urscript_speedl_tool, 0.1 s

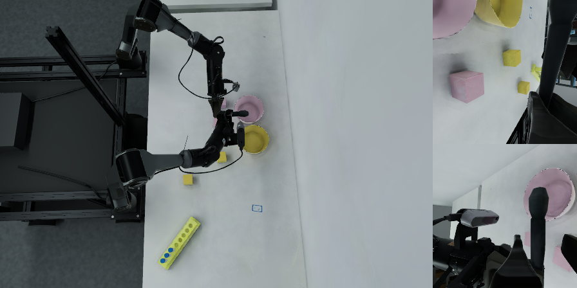R 51 1150 454, 34 50 80, 9 83 -56, 48. L 4 1171 478, 7 53 -85, -8 -84 -53, 12. Camera 1297, 0 96 29, 100 0 0

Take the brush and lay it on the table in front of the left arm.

speedl(in_tool([-0.007, 0.023, -0.166, -0.22, 0.00, -0.01]), a=5) # right
rq_move(133) # right
speedl(in_tool([0.000, 0.000, 0.000, 0.00, 0.00, 0.00]), a=5) # left
rq_move(255) # left
